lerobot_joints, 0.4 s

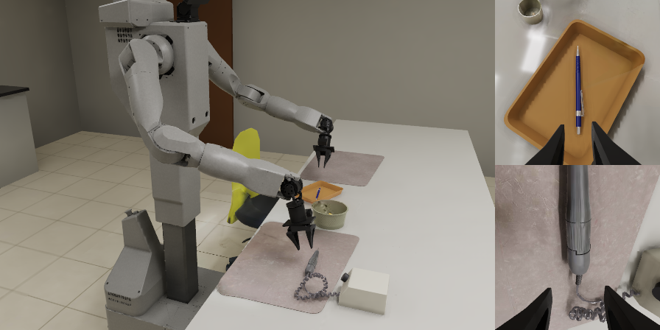R joints -45 -39 64 64 29 -23 54, 701 -330 96, 30 -12 -95, 95 4 29, 43. L joints 23 47 -30 -64 2 -5 74, 587 383 132, 7 -62 -78, -99 -12 0, 23. Torso joints -152. Base. Camera 1035 -1656 884, -36 87 -34, 92 38 0
{"right_j1.pos": -44.6, "right_j2.pos": -39.3, "right_j3.pos": 64.4, "right_j4.pos": 63.5, "right_j5.pos": 28.6, "right_j6.pos": -22.7, "right_j7.pos": 54.2, "right_grip.pos": 48, "left_j1.pos": 23.0, "left_j2.pos": 46.7, "left_j3.pos": -29.7, "left_j4.pos": -64.3, "left_j5.pos": 2.2, "left_j6.pos": -5.2, "left_j7.pos": 73.9, "left_grip.pos": 25, "t1.pos": -152.4, "forward.pos": 0.0, "left.pos": 0.0, "turn_left.pos": 0.0}

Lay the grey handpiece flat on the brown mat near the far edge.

{"right_j1.pos": -44.4, "right_j2.pos": -45.5, "right_j3.pos": 63.4, "right_j4.pos": 71.4, "right_j5.pos": 28.0, "right_j6.pos": -24.3, "right_j7.pos": 56.9, "right_grip.pos": 49, "left_j1.pos": 23.0, "left_j2.pos": 46.7, "left_j3.pos": -29.7, "left_j4.pos": -64.3, "left_j5.pos": 2.2, "left_j6.pos": -5.2, "left_j7.pos": 73.9, "left_grip.pos": 26, "t1.pos": -152.4, "forward.pos": 0.0, "left.pos": 0.0, "turn_left.pos": 0.0}
